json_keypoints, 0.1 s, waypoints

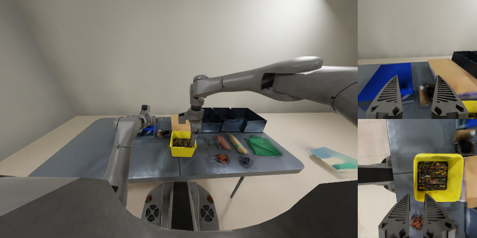R 270 -71 152, 0 0 -100, 100 -2 0, 48. L 465 219 210, 90 -3 -44, -2 -100 1, 119. Base. Camera -242 27 619, 87 -1 -50, 0 -100 2
{"right": {"points": [269.5, -70.6, 272.4, 236.1, -70.1, 152.2, 303.9, -71.7, 152.5]}, "left": {"points": [357.8, 222.4, 263.6, 463.6, 149.8, 211.1, 467.1, 288.5, 209.7]}, "base": [0.0, 0.0, 0.000]}

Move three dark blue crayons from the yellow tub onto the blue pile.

{"right": {"points": [270.6, -70.6, 272.7, 236.5, -70.0, 152.7, 304.4, -71.5, 152.6]}, "left": {"points": [358.0, 222.4, 263.8, 463.8, 150.0, 211.3, 467.2, 288.5, 209.9]}, "base": [25.9, 13.8, -0.003]}
